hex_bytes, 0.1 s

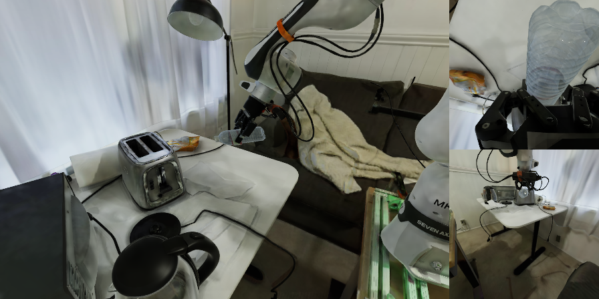R 46 390 753, -47 87 -12, 21 -2 -98, 61. Camera 552, 0 51 86, 100 0 0

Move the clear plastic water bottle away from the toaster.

8767EE8557FA7FD7F9C30
